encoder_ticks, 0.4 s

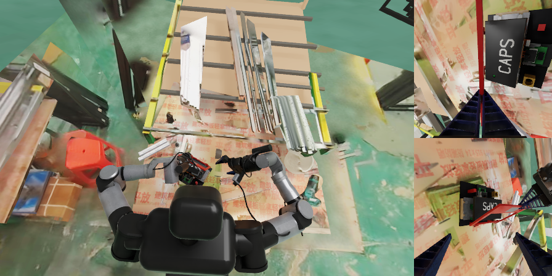R joints -34 -62 24 -99 -105 71 132, 358 -136 226, -6 72 -69, 31 67 67, 103. L joints -61 51 -62 -121 42 75 123, 407 65 190, 42 -23 -87, -78 41 -48, 6. Camera 10 -49 1379, 42 1 -91, 5 -100 1
1667,1348,2327,923,852,2861,3552,103,1352,2628,1344,675,2525,2899,3447,6

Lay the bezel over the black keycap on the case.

1667,1348,2327,923,852,2861,3552,103,1377,2638,1334,648,2474,2886,3425,0
